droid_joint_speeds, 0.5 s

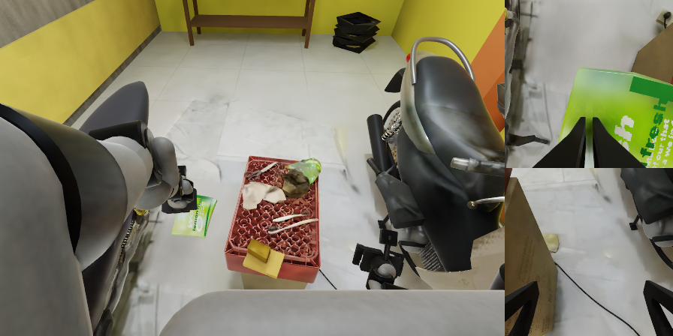R joints 25 5 18 -82 2 1 -7, 438 -332 616, 79 -20 -57, -25 -97 0, 89. L joints -44 2 26 4 -13 15 -5, 551 285 703, 42 6 -91, 12 -99 -1, 5. Torso joints 662. Base. Camera 65 58 1387, 69 0 -72, 0 -100 0

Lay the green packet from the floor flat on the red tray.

[-0.03, -0.01, 0.01, 0.10, -0.01, -0.07, -0.01, 0.00, 0.01, -0.20, -0.16, -0.14, -0.17, 0.24, -0.08, 1.00, 0.001, 0.000, 0.000, 0.000]
